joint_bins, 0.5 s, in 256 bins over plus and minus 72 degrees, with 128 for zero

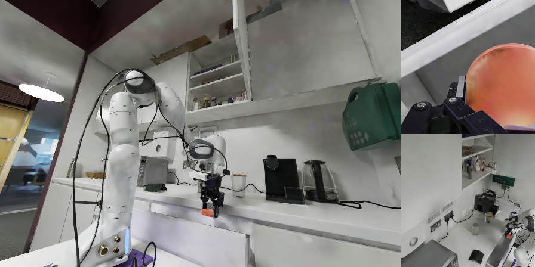R joints -35 -11 -17 -156 -1 140 -23, 240 -282 371, -3 9 -100, 46 88 7, 76. Camera -363 -576 545, 83 49 26, 50 -87 4

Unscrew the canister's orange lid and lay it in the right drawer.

131 148 129 127 145 148 115 105
